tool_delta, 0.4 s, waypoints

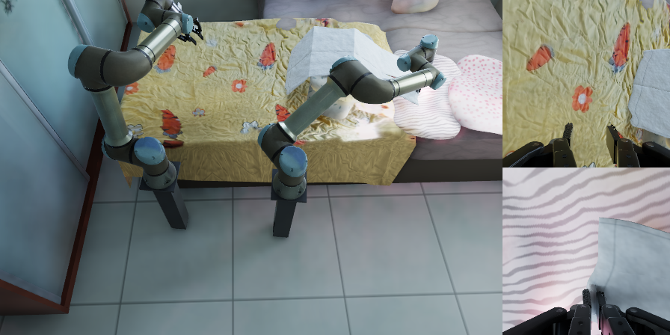R 878 1399 1337, 21 98 -2, -97 21 8, 8. L -254 1144 1412, 52 85 7, 84 -53 12, 40. Camera 2011, 0 85 52, 100 0 0

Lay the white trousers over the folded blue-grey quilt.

R500501517500500500492 L500500500500500500501
